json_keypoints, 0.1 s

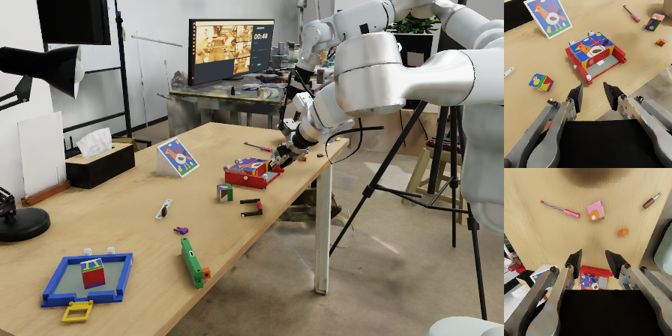R 621 -250 139, 28 8 -96, -96 3 -28, 46. L 539 53 79, 61 -36 -70, -51 -86 0, 37. Camera 121 1120 484, 40 -86 -33, -91 -42 0
{"right": {"points": [587.3, -259.6, 253.9, 652.7, -250.7, 148.3, 588.9, -248.7, 129.9]}, "left": {"points": [465.8, 96.3, 163.9, 524.1, 27.9, 79.3, 553.6, 77.3, 79.3]}}

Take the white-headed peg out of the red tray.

{"right": {"points": [584.7, -267.4, 255.5, 651.6, -258.5, 150.8, 587.7, -256.4, 131.4]}, "left": {"points": [465.7, 96.3, 163.8, 524.3, 28.3, 79.3, 553.4, 77.1, 79.3]}}
